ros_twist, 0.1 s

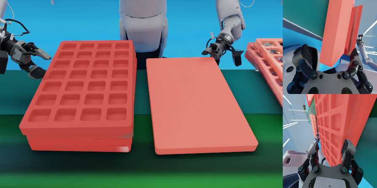R 400 -319 150, 25 84 -48, 1 -50 -87, 79. L 168 299 7, 69 -60 -40, 20 -38 90, 119. Camera 1075 10 602, -76 0 -64, 0 100 0

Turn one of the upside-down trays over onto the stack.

right_twist: {linear: {x: 0.000, y: 0.000, z: 0.000}, angular: {x: 0.00, y: 0.00, z: 0.00}}
right_gripper: {position: 0.080}
left_twist: {linear: {x: 0.000, y: 0.000, z: 0.000}, angular: {x: 0.00, y: 0.00, z: 0.00}}
left_gripper: {position: 0.120}
